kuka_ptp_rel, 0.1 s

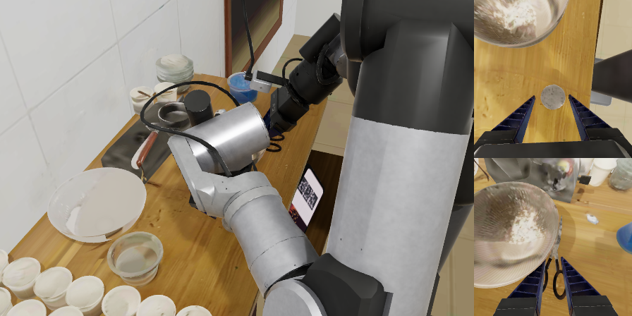R joints 18 -25 22 -127 -8 54 -83, 287 -168 15, 61 22 -76, 34 -94 0, 33. L joints -4 30 -29 -122 36 82 127, 230 80 16, 8 -42 -90, -98 -21 1, 73. Camera 0 586 636, 31 -69 -65, -91 -41 0

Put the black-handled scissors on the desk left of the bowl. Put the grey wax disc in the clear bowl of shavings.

R: PTP_REL {A1 -0.01, A2 0.01, A3 0.07, A4 0.28, A5 0.04, A6 -0.19, A7 -0.02}
R: GRIP(32.8)
L: PTP_REL {A1 -0.14, A2 -0.08, A3 -0.03, A4 0.03, A5 0.16, A6 0.16, A7 -0.01}
L: GRIP(72.1)
